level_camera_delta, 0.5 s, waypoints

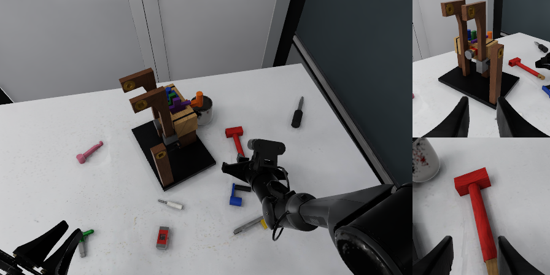R 109 584 346, -15 56 82, 97 25 0, 34. L -227 426 110, 40 18 90, 91 1 -40, 24. Camera 646, 0 81 58, 100 0 0

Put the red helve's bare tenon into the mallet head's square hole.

R502513508514483476499 L501500500500500500499
